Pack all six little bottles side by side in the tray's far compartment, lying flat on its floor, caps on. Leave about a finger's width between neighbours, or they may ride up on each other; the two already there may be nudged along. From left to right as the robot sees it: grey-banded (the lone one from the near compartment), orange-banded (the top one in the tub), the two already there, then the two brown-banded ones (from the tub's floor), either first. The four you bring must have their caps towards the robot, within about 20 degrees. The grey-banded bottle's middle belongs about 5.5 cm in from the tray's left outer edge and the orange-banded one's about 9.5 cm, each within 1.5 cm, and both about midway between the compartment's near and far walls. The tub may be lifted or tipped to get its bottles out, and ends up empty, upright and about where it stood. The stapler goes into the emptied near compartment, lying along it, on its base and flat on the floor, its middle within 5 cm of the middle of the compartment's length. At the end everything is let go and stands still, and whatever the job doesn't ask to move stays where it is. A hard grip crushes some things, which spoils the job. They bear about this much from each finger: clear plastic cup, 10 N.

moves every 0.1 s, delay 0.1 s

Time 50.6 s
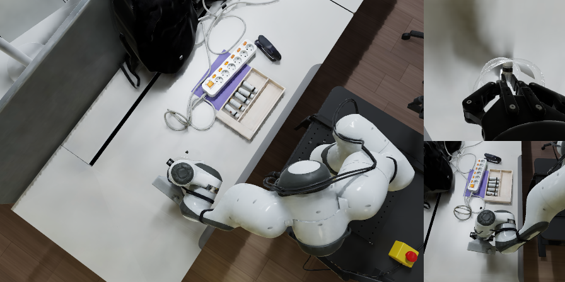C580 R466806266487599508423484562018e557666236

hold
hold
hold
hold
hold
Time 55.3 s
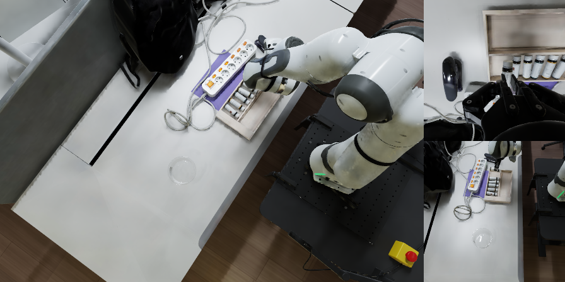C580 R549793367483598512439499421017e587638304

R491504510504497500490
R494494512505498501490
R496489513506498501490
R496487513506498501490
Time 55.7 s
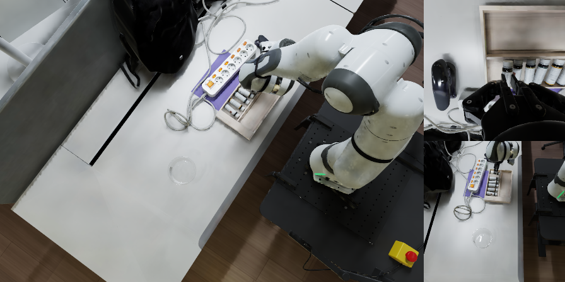C580 R548799366485598509440498420017e583642309

R497488512506498501490
R498489509505498501490
R498491505503499501490
R499493502
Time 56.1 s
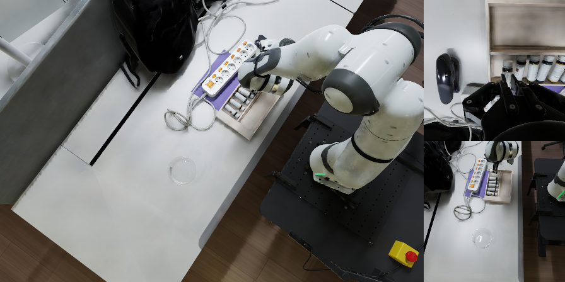C580 R547797369484598513441501419017e583642309

R500495500
R501496499
R502498498
R502500497
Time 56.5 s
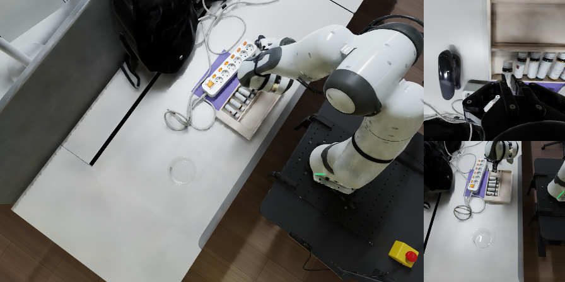C580 R547795370483598514441502419017e584641308

R502501496
R502501497
R501500498
hold
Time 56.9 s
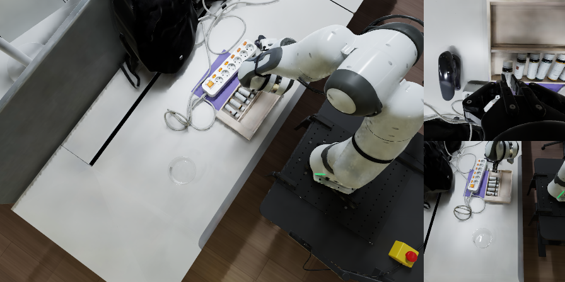C580 R547795369484598514441502419017e584641308

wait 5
R500504499
R499507499
R499510499498500499490
R500513500
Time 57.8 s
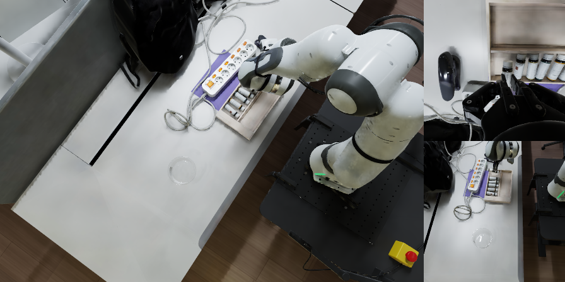C580 R547795369483598514441501419017e584641308

R501516500
R502519500497500498490
R502521500497500498490
R502522500497500498490
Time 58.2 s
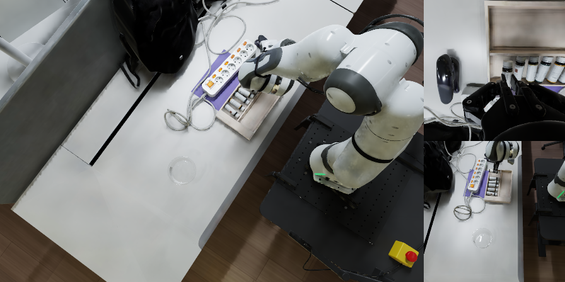C580 R548797368484598513441501419017e584641309

R501521502497500498490
R499520504497500498490
R498517505498500499514
R498514505498500499510
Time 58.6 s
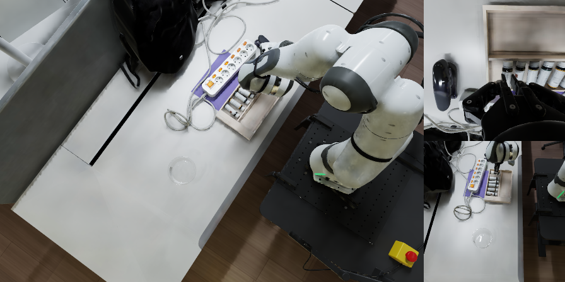C580 R549800367486598511441500419017e582643310

R498512505499499499510
R498511505
R498510505
R498510505
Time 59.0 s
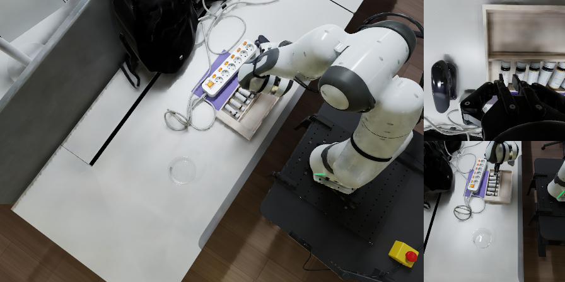C580 R549801367486598510441500419027e582643311

R498509505
R499508504
R500505503
hold
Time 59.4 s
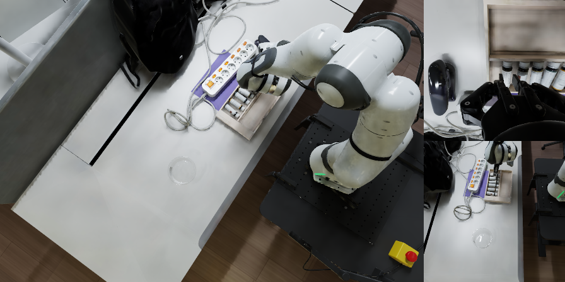C580 R549804368487599510441500419027e581645313

hold
R500497499
R500497498
R500497498
R500497498
R500497498
R500497498
R500497498
R500497498
R500491498
R500485498501500501500
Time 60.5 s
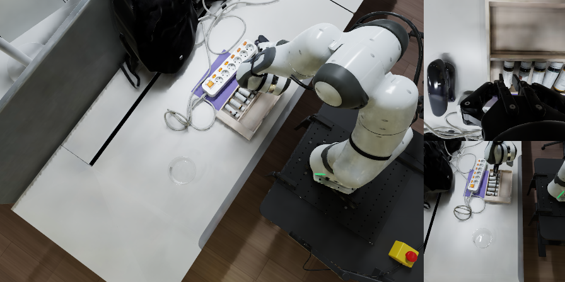C580 R548804369487599510442500419027e580646313

R501471499503501502500
R502459498505501504500
R508452509505503503500
R513450519504505502500
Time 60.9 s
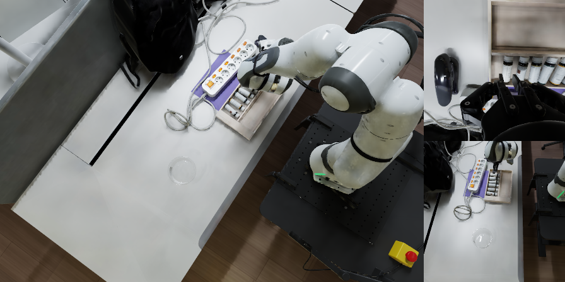C580 R548797370485598513442501418027e583642309

R523462538501508499500
R529476552498510497500
R533490563496512494500
R533499573495513493500
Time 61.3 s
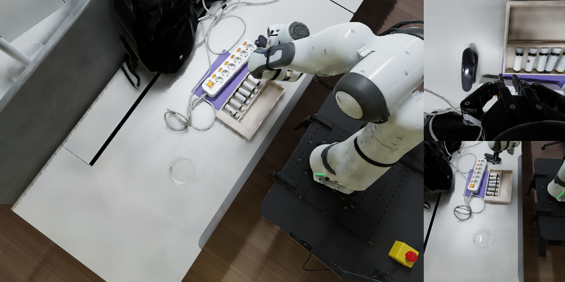C580 R553786378485598515439503421027e588637303

R528508574495512492532
R523516572495511491532
R514523554496508492530
R507527539497506494520
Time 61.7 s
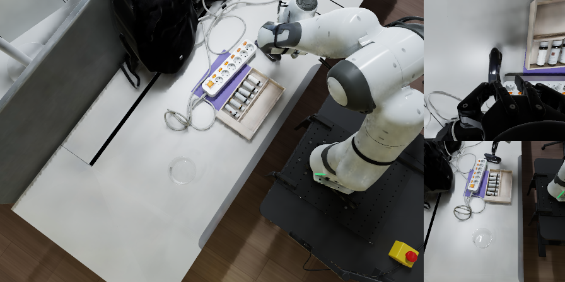C580 R564783398492599510431501428044e587640309

R502524524499504496510
R499518515499503497500
R498513511500503498500
R497509509
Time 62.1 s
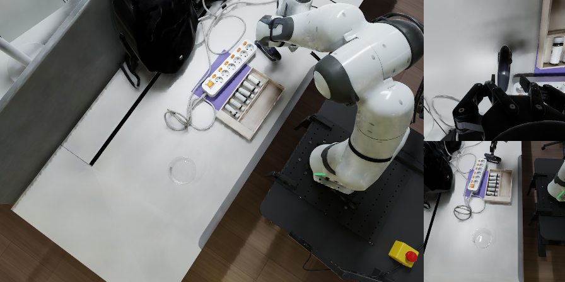C580 R566787404496600508429502429059e583645314

R497507509
R498507508
R498507507
R499506505
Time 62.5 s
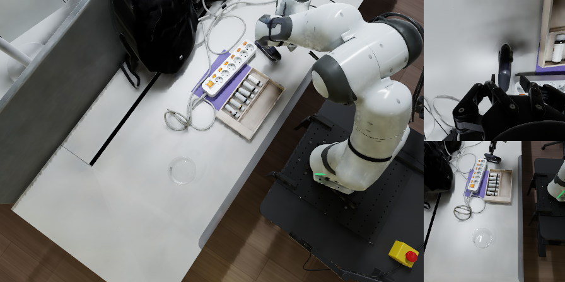C580 R566788405496600508428503430059e582645314

R499504503
R499502501
hold
hold
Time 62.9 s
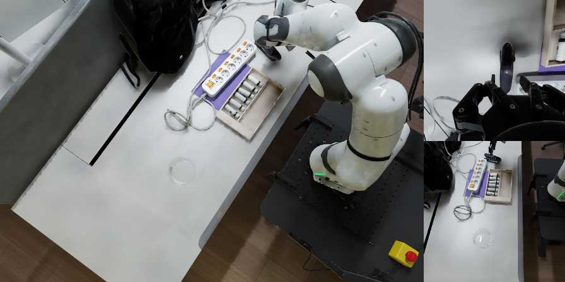C580 R565790406497600508428504431059e581647316

R500498499
R500498499
R500498498
R500498498
R500498498
R500498499
R500498499
R498503498
R495509497499499500500
R496520497497499499500
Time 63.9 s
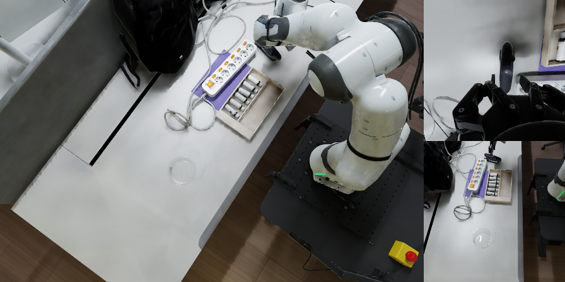C580 R565790406497600508428503431059e581647316

R498531498496500499500
R500539501495500498500
R501544504495500497500
R500541506496500498500
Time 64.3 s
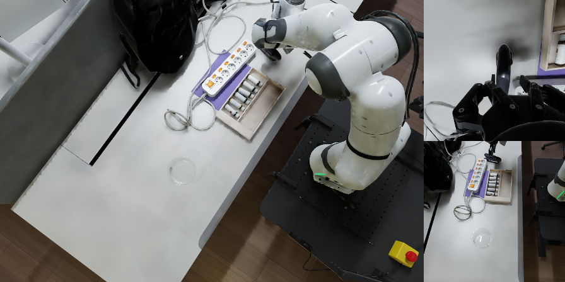C580 R564795404498600504428502430059e580650319

R498537506496501498500
R497530506497501499500
R497523505
R497517505
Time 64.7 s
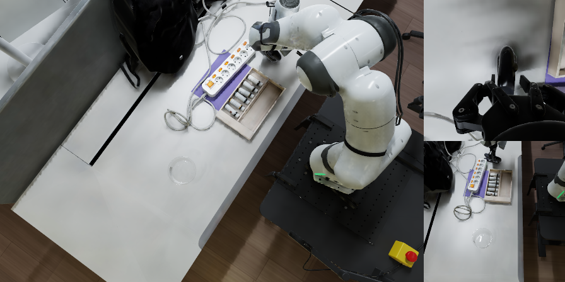C580 R565803404500600501429501430059e577656323

R498512504
R498509504
R498508503
R498508503499501501460
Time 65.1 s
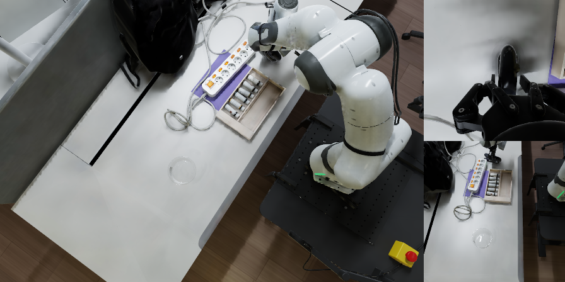C580 R565806405501600501428501430059e576658324

R498509502499501501460
R499508502499500500460
R500506502499499500460
R499504501499499500463
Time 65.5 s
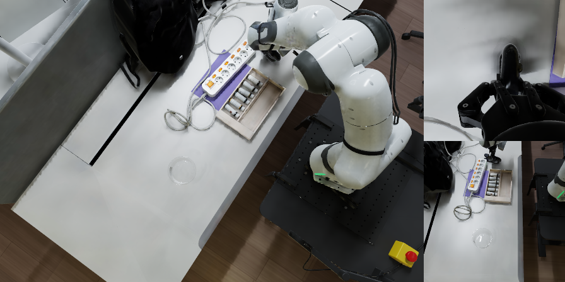C580 R564807405500600500427500431038e576659325

R499504501500499500463
R500504500500499499463
R500504500
R500504500
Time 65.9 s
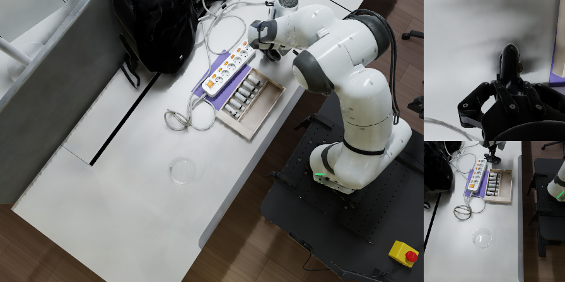C580 R564807405499600500427499431038e576659325

R500504500
R500504500
R500504500
R500504500
R500504500
R500504500
R500498500501499500490
R500492500
R500476500504499501490
R500461500506499501490
R500447500507500502490
R501436498508500503490
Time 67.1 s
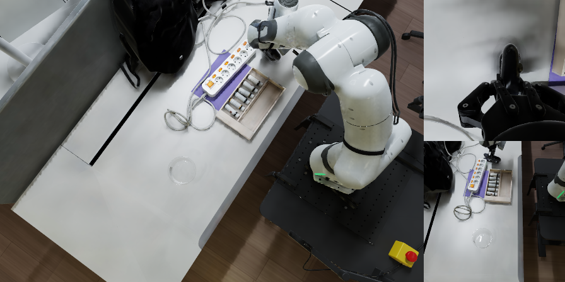C580 R564806406499600500428499431038e576659325

R502443484506507503490
R502455470504513502490
R500469443501528502490
R497478422499540502490
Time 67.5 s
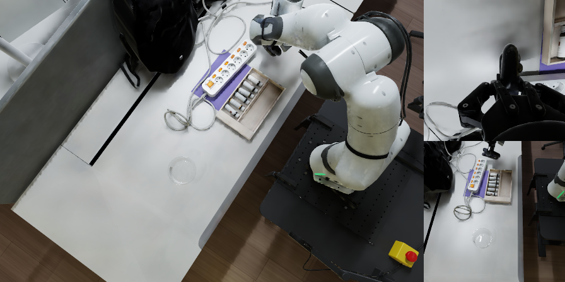C580 R563794405497600504423500436038e578651317

R493483404499550503490
R491483394499556505490
R491483389500560506490
R493482387500561508490
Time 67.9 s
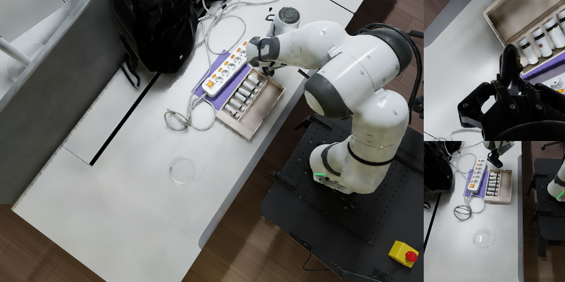C580 R559794385498600503405499470038e576644307

R495482391501560509490
R496482394501558510490
R498490413500548507490
R500498431499538506490
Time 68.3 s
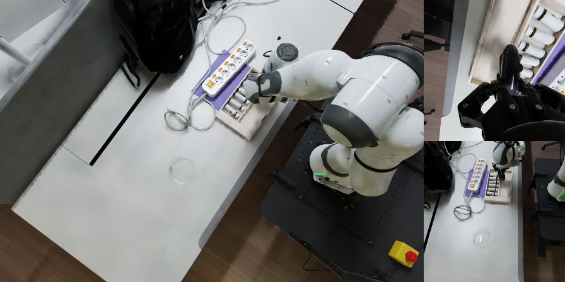C580 R555793356496600505404495529038e580637291

R503504458499524503490
R505507479500515501490
R506503494501508500490
R507500501502505500490
